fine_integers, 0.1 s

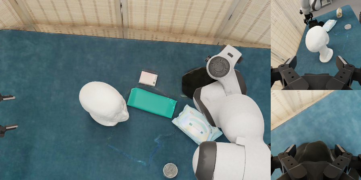R 652 -305 111, 35 -24 -90, -55 -84 1, 85. L 317 417 365, 36 -79 -49, -90 -15 -42, 85. Camera 138 -1 1377, 28 3 -96, 12 -99 0
65151,-30452,11083,28194,-8401,6317,8493,31666,41690,36494,16857,-18109,13664,8488

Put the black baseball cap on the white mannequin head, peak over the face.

65096,-30440,11011,28145,-8505,6313,7600,31685,41688,36514,16834,-18087,13686,8488
